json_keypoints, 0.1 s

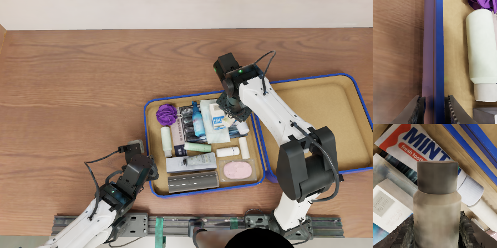R 347 -124 120, 8 -11 -99, -62 -79 4, 33. L 206 160 44, 64 -16 -75, 13 -94 31, 15. Camera 18 16 914, 34 2 -94, 1 -100 -2
{"right": {"points": [337.6, -111.2, 238.6, 363.5, -103.5, 118.7, 330.8, -145.2, 120.7]}, "left": {"points": [129.0, 178.6, 134.0, 208.1, 143.5, 49.1, 203.6, 176.1, 38.5]}}

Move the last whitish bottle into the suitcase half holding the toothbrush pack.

{"right": {"points": [316.2, -83.8, 247.5, 341.7, -72.8, 128.6, 319.6, -112.9, 128.9]}, "left": {"points": [128.9, 178.7, 133.8, 207.5, 146.8, 47.8, 203.9, 172.8, 39.3]}}
